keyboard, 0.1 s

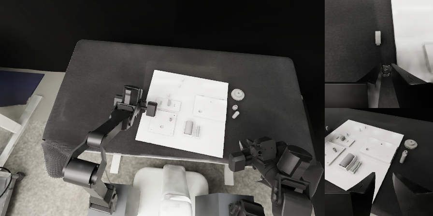R 296 662 183, -19 59 79, 97 0 23, 24. L -94 816 419, 15 73 66, 98 0 -21, 11. Camera 854, 1 90 43, 100 -2 0

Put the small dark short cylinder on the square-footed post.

L> f1 s1 x6
